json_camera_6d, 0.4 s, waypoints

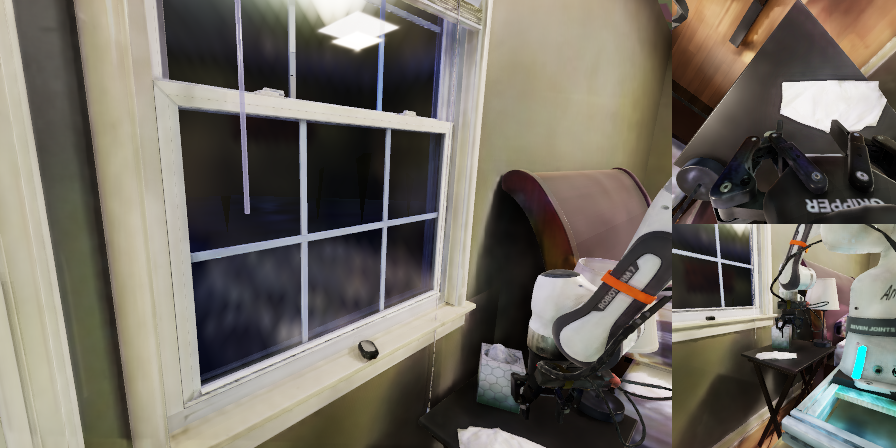R 469 439 741, 1 98 19, -99 -2 16, 66. Camera 680, 1 -98 -20
{"arm": {"position": [0.469, 0.439, 0.741], "rotation": [-0.161, 0.189, -0.969, -0.987, -0.017, 0.161], "gripper": 0.066}}

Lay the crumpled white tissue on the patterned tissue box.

{"arm": {"position": [0.474, 0.447, 0.738], "rotation": [-0.166, 0.197, -0.966, -0.986, -0.045, 0.161], "gripper": 0.067}}
